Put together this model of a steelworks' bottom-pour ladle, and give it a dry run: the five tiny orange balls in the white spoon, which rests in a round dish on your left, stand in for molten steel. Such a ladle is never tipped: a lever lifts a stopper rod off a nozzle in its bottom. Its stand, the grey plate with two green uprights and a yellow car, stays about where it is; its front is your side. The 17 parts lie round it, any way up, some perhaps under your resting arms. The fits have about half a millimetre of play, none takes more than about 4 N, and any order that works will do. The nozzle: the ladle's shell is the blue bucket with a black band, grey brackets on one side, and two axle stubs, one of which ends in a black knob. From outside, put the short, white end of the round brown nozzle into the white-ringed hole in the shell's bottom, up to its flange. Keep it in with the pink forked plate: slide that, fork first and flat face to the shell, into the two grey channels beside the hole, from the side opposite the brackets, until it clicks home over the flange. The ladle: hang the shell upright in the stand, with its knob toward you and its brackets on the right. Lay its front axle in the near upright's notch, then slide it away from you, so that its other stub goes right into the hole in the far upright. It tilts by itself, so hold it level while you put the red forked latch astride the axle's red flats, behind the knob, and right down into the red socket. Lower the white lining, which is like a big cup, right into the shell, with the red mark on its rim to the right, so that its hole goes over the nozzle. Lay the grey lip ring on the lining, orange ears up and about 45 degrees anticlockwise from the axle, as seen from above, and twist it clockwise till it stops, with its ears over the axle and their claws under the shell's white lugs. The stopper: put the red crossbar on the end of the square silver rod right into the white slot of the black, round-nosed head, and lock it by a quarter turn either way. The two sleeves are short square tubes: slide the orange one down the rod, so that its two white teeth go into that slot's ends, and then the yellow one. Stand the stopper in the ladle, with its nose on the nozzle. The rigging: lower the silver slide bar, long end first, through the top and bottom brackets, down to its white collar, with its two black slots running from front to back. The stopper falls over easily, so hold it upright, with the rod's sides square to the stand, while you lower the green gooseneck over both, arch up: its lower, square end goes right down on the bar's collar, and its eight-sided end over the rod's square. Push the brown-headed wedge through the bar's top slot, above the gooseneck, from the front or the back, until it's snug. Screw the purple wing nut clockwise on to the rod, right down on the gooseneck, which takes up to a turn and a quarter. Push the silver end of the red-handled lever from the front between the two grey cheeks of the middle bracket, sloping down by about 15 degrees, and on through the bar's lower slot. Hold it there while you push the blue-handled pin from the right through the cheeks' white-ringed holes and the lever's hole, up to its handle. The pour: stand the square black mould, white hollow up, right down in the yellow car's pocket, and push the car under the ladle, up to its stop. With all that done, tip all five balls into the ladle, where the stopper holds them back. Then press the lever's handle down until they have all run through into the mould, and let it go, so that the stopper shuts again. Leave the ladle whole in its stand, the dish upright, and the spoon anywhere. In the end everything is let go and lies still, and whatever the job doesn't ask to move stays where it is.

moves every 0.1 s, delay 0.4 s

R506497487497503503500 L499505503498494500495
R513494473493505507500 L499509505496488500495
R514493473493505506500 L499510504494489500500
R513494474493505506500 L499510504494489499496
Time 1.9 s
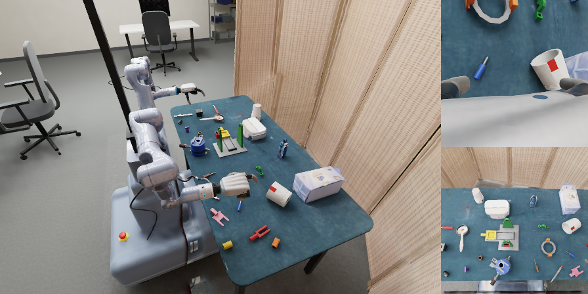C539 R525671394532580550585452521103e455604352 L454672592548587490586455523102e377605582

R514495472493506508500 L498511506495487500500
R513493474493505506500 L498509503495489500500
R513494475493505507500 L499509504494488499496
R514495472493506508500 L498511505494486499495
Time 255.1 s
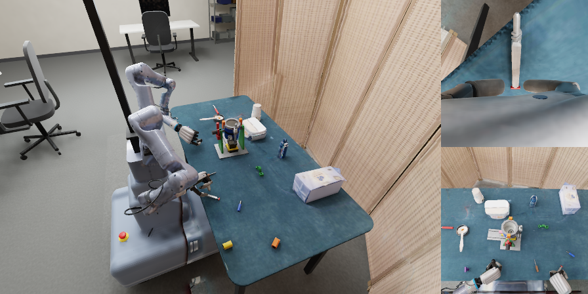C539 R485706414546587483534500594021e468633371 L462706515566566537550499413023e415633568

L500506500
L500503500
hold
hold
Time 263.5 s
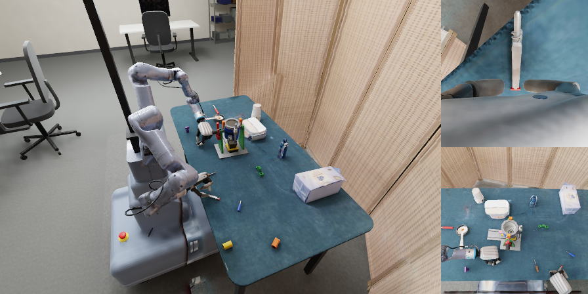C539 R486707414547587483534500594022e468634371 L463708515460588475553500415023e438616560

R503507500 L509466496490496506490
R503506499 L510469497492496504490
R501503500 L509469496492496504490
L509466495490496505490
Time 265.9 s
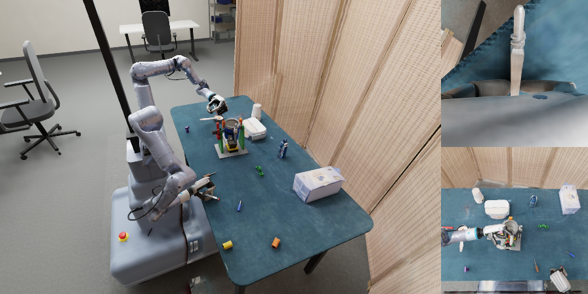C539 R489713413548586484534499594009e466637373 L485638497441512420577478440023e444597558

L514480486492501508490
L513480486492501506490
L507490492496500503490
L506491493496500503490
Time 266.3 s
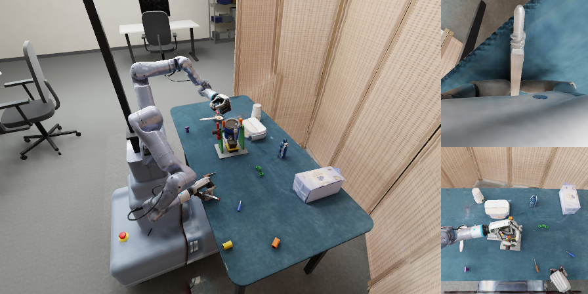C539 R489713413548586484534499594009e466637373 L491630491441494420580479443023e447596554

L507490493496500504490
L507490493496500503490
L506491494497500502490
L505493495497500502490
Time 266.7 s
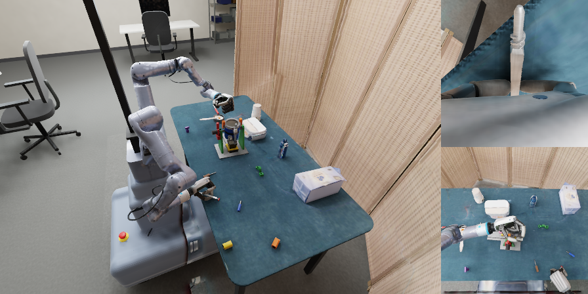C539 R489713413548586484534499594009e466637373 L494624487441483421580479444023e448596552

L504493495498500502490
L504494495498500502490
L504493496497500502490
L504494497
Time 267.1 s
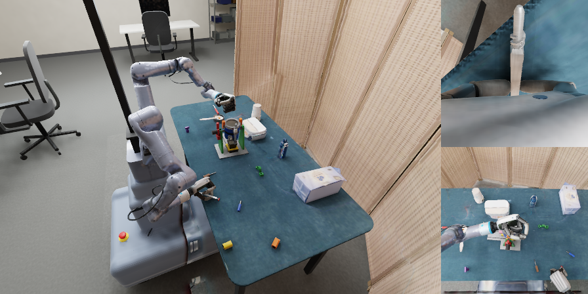C539 R489713413548586484534499594009e466637373 L497621485442476422581480445023e449596551

L503497497
L502498498
hold
hold
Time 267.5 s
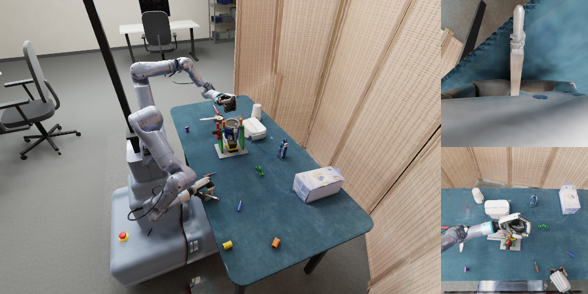C539 R489713413548586484534499594009e466637373 L498619484442472423582481446023e449596550

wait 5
R500487500
R500473501
R505459512503497507496
R508453521504495514496
R511448525504494515496
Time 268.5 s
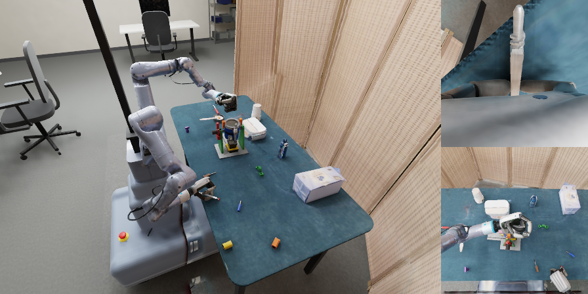C539 R488712412547586483534500594009e467635373 L499618483442472423582481446023e449595549

R510449526505493516496
R510447526504492516496
R509446526503492515496
R509445527503492514496e497411536
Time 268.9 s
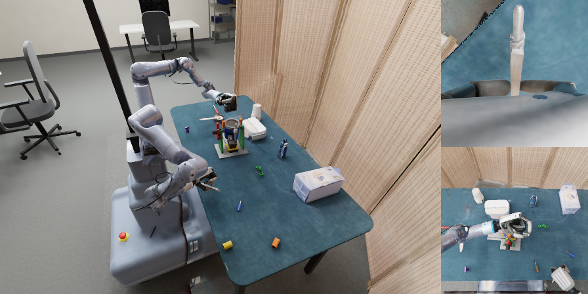C539 R490697418535593487530502595009e479618375 L499618483442472423582481446023e449595549

R508447527503493513496e482414536
R507447528502493512496
R505447530501493512496
R504448529500493510496
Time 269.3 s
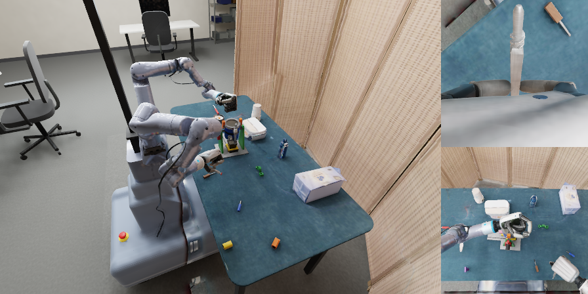C539 R492676428509599495521502598009e488585388 L499618483442472423582481446023e449595549

R503448528500493509496
R501448528500494510496
R500447527500494510496
R499448526500493510496
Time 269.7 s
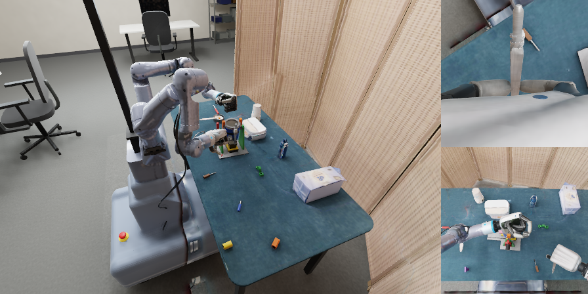C539 R494655440486599498514503599009e476555402 L499618483442472423582481446023e449595549

R497448526501492510496e483492509
R496449527501491511496e495497511
R496450529502491512496
R496454534503490514496
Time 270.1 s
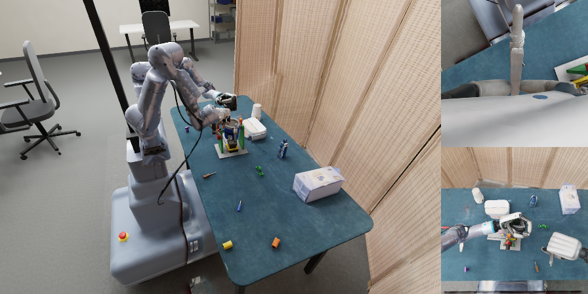C539 R494634451468595498508505600009e460543409 L499618483442472423582481446023e449595549

R497458538503489515496
R498464542504488515496
R500469544505489515496
R500486528503492509496
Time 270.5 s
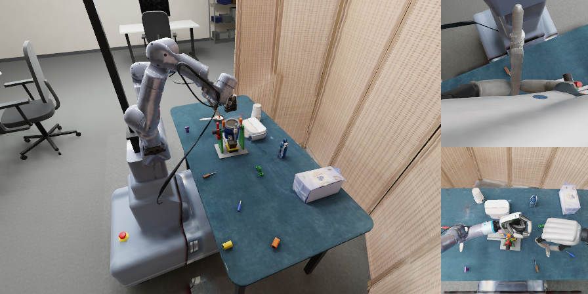C539 R493613462450586496499504600009e459543415 L499618483442472423582481446023e449595549

R500501511502495502496
R499505503
R499505504500498502496
R500505505
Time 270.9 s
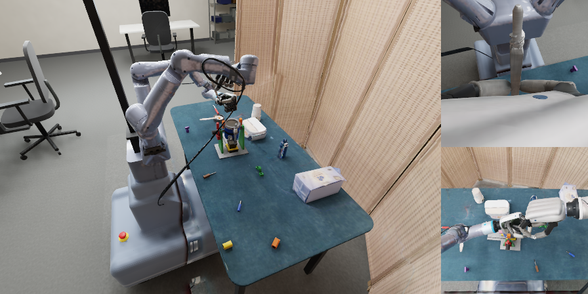C539 R494599479433574492486498599009e471551423 L499618483442472423582481446023e449595549

R499504504
R498501502
R498500500
R498499500
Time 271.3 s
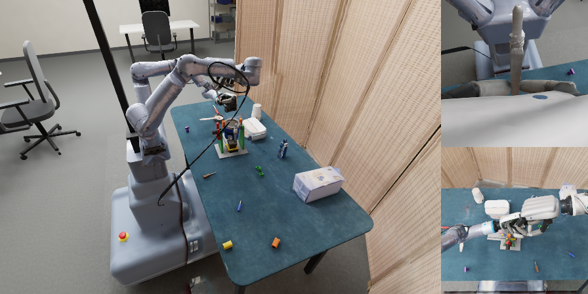C539 R495601481431572491484497599009e475555425 L499618483442472423582481446023e449595549

R497499500
R498500500
hold
hold
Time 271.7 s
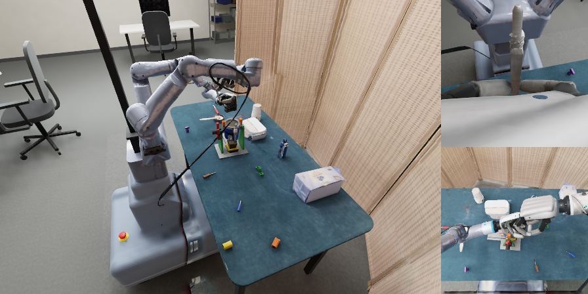C539 R495602482431572491484497599009e476556426 L499618483442472423582481446023e449595549

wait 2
R501502499501503500496 L500500500499496500490
R503504499501507500496 L500500500498493500490
R503503499501509501496 L500500501497492501490
R502503499501509501496 L500500502497492501490
R501503499501505500496 L500500502498495501490
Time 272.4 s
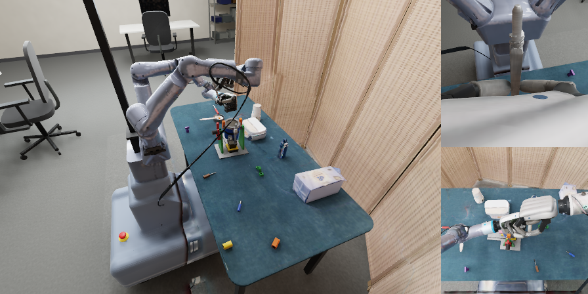C539 R494602482431572491484497599009e475555426 L499618483443472423582480447023e449595550

R502503500
R502502500500499500496 L500500501500501500490
R502502500499498500496 L500500501501503500490
R501503500498495500496 L499500500502506500490
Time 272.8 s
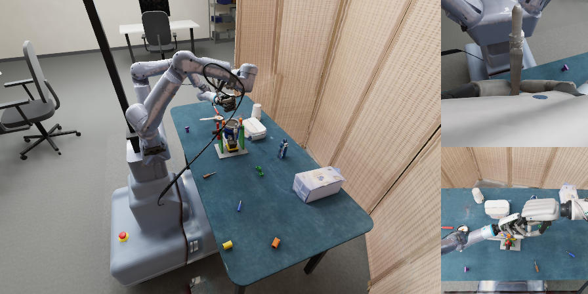C539 R495603482430571499494495600009e472552425 L499618483451470418587478456023e448594551

R501503500497493500496 L499500499502508500490
R501502500497492500496 L499500499502509499490
R501502500498491499496 L498499499502509499490
R501502499498490499496 L498499499503510499490
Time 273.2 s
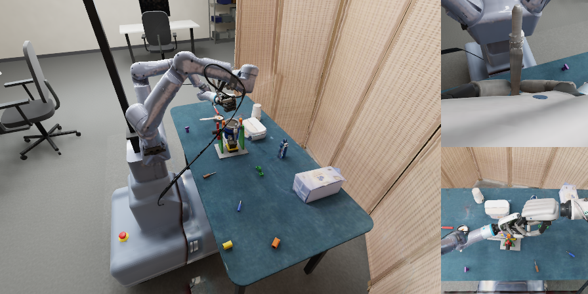C539 R495604482430572498491495599009e473553425 L499618483450470419586480454023e448594551

R500502499497491499496 L498499499503510500490
R500503499498494499496 L499499499502507499490
R500503499499496500496 L499499499501504499490
R500502500500502501496 L499498500499498499490
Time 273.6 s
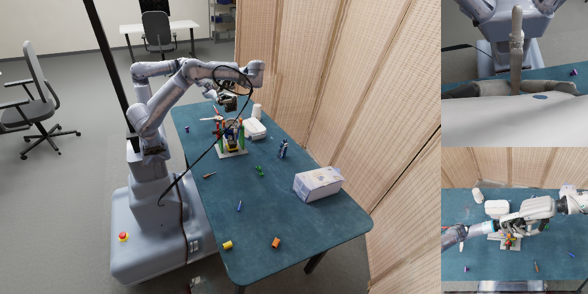C539 R496604482432572487479498598009e478559426 L499618483441471425580482443023e450596549

R500502500501507501496 L499498500497493499490
R501502500501510501496 L500497500496492501490
R502503499501509500496 L501497501496492501490
R502504499501507500496 L501497501498494500490
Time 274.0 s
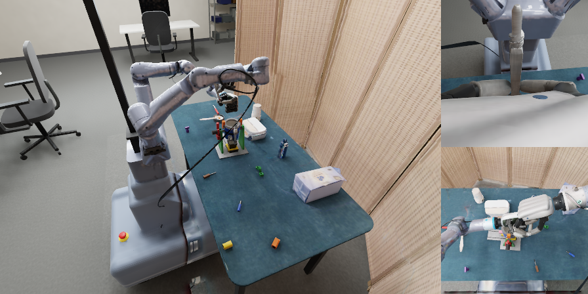C539 R495605482433572481472500596009e482564427 L499619483435474428576483437023e450599548

R502503499500504500496 L500498501499496501490
R501503500499499500496 L501500501500501501490
R501503500499496500496 L501500501501504501490
R500503500500498501496
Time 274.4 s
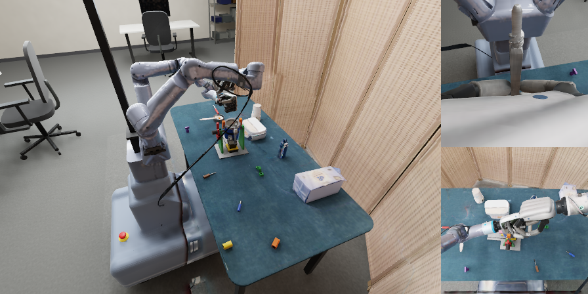C539 R495606482431572490483497598009e478558426 L498618483443472423582480446023e449596550

R500503499500501501496 L499500500500500499490
hold
hold
hold
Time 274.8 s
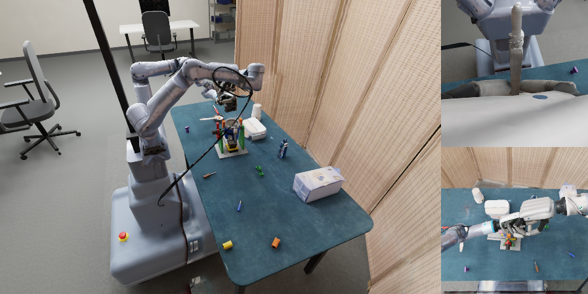C539 R496607482431572489482498598009e478559427 L499618483442472423582481445023e449595550

hold
hold
R501502500
R501502500
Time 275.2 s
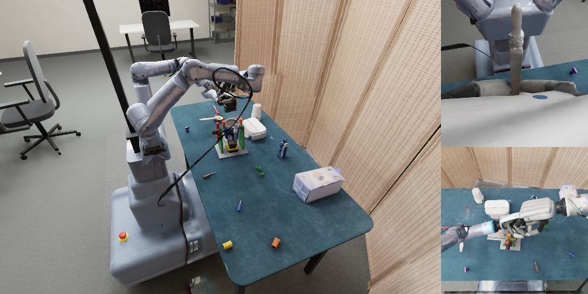C539 R496607482431571490483497598009e477558426 L499618483442472423582481445023e449595550

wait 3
R500501500502508500497 L500499500497492500490
R500501499504515500497 L500499500495484499490
R500499499504519502497 L500498500494483501490
R500500500504519502497 L500498501494483501490
R500500500505519501497 L500498501494482501490
R500499500505519502497 L500497501493482500490
R499499500505518502497 L499497501493483500490
R499500500505518502497 L499498501493483500490
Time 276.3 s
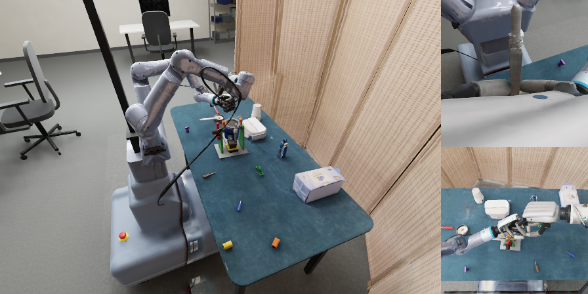C539 R496608482430571508503492600009e470550424 L499619483459470414591476465023e447595553

R500500500505519502497 L499498501493482500490
R500501500505519502497 L499498501492482500490
R499500501505518502497 L499497501492483499490
R499501501505518502497 L498497501493483499490
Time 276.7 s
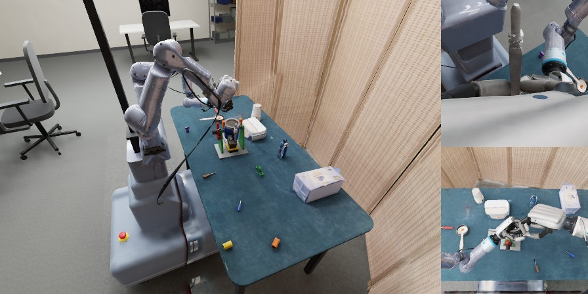C539 R496608482434569531529485595009e459543418 L499619483482465408596473491023e446601555

R499501500503511502497e486496488 L498497501495490500490
R499501500501504502497e495499492 L498497500497498500490
L499497501
L499497501
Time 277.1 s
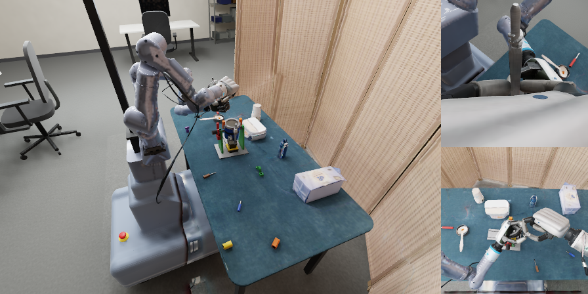C539 R496608482444565552552479583009e450539413 L499619483506458409594472519023e446612552

L499497500
L499497500
L499498500
L499498500
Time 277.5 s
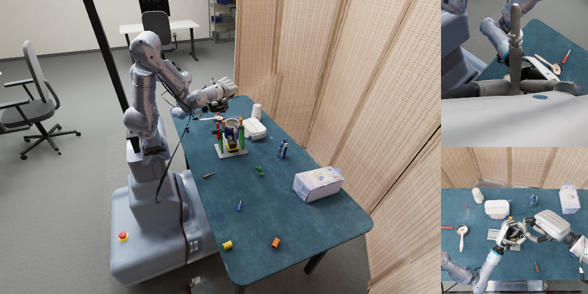C539 R496608482447563557558478579009e448538411 L499619483511455411593473525023e446616549

R500501499499500501514 L499498500
R500501499499500501507
R500502499
R500503499
R500503499
R500503499
R500503499
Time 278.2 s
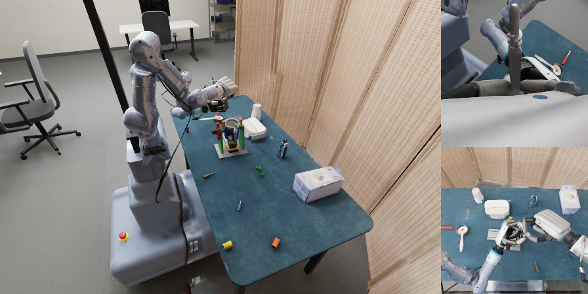C539 R496607483446563556558479579009e447538410 L499618483510455411593472525023e446616549

R500503499
R500503499499501500512
R500503499499501500512
R500501499500500500506
R500498501 L502504500
R500498501 L501503500
R500498501 L501503500
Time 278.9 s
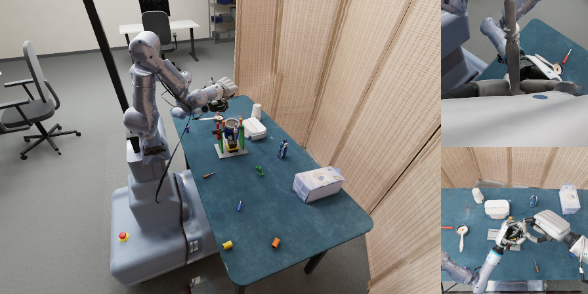C539 R496608482447563556558479579013e447538410 L498618483510455411593472525023e446616549

R505493496 L501503500
R509487490 L501502500
R516490479500502500500
R519495472499504500500
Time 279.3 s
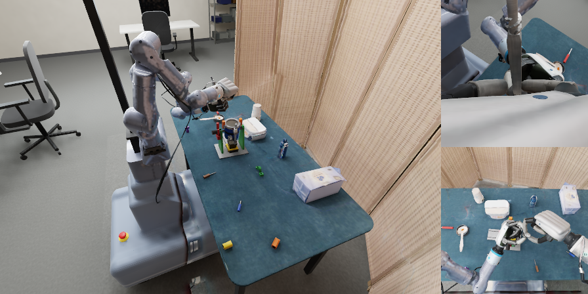C539 R496609482447563556558480579015e447538410 L498617483510454412593472525023e446616549

R514498479499504500500
R510508481498505501505
R509517477498507502505
R512521472498509502500
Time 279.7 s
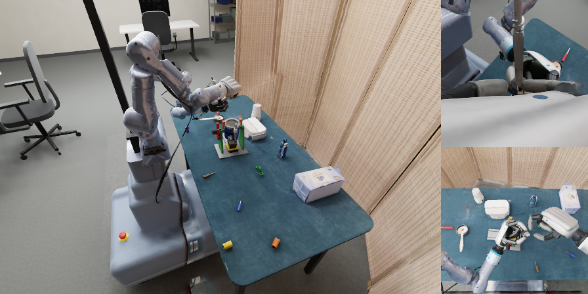C539 R500605476447563557559480578015e447538407 L499618484510455411593472525023e446616549

R508513481499506502500
R508512482499506501505
R510517477499507501505
R512520472499509502500
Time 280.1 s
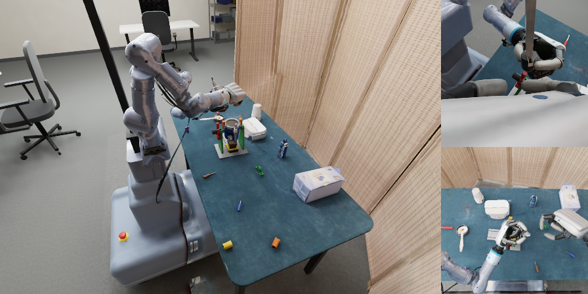C539 R505610467451565559566483573016e448538404 L499618484510455411593472525023e446616549

R507512482500506502500
R507512483499505502505 L503499497499503501490
R509516479499507501505 L506497494499506502490
R512521473498509501500 L508495492499507503490
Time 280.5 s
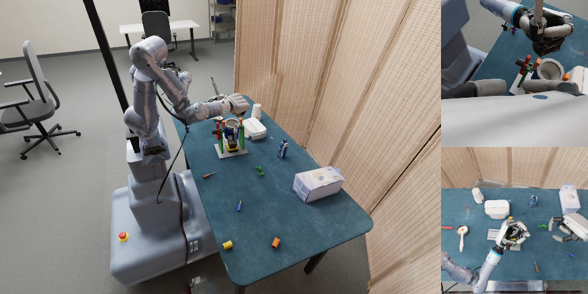C539 R509617458456566561573486567018e451540402 L499618483510455411593472525023e446616550

R507513483499506501500 L506496495500505502490
R507513483499506501505 L506497495500505502490
R509517478498507501505 L507497494499506502490
R512521472498509502500 L509496493499507502490
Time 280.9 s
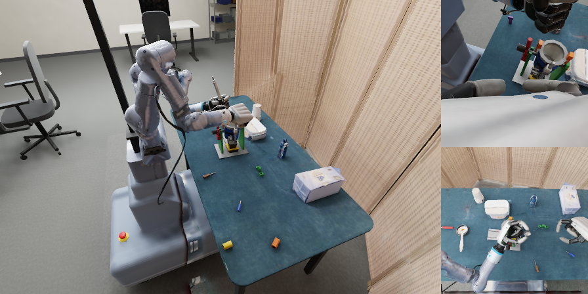C539 R513624449461566564579489560020e456542401 L500617482506454411595475520023e446614550

R508513483499506501500 L506497495500505502490
R508513482499506501506 L506496495500505501490
R509517478498507500506 L507495493499507502490
R511522472498509501500 L508495492499507502490
